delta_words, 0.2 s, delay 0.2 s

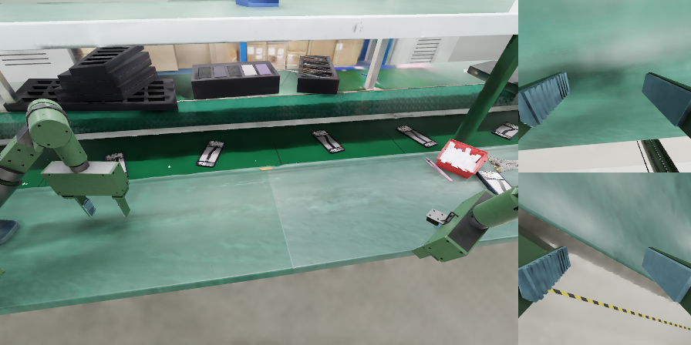R 416 512 338, 2 95 32, 77 -22 60, 86. L -394 506 422, 0 100 2, 100 0 -1, 86. Base. Camera 565, 0 66 75, 100 -1 0

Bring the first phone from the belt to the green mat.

R right 0 L right 0 close 1 B510483499
